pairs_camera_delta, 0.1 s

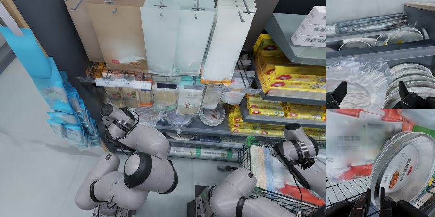R 838 370 1026, 47 79 41, 81 -20 -54, 19. L -264 76 1195, 6 20 98, -98 -20 10, 89. Camera 1196, 3 -55 -83

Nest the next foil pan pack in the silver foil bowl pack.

R: position x=+35 y=+16 z=+2 rotation rx=+0.0 ry=+1.2 rz=+0.3 grip=-19 | L: position x=+0 y=+0 z=+0 rotation rx=+0.0 ry=+0.0 rz=+0.0 grip=+1
